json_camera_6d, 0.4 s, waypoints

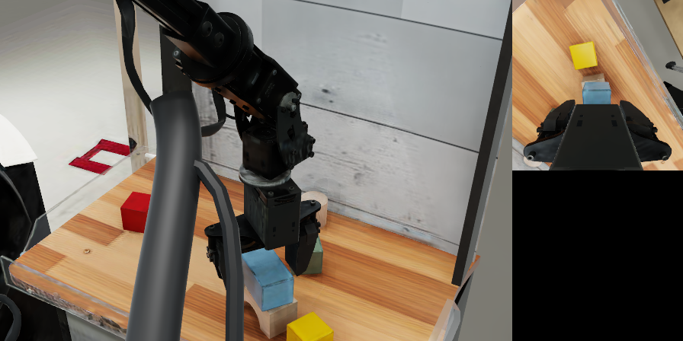R 6 83 578, -1 84 54, -92 21 -34, 55. Camera 436, 0 -84 -54
{"arm": {"position": [0.006, 0.083, 0.578], "rotation": [0.394, 0.500, -0.771, -0.919, 0.207, -0.335], "gripper": 0.055}}

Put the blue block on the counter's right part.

{"arm": {"position": [0.006, 0.083, 0.578], "rotation": [0.403, 0.497, -0.769, -0.915, 0.218, -0.338], "gripper": 0.019}}
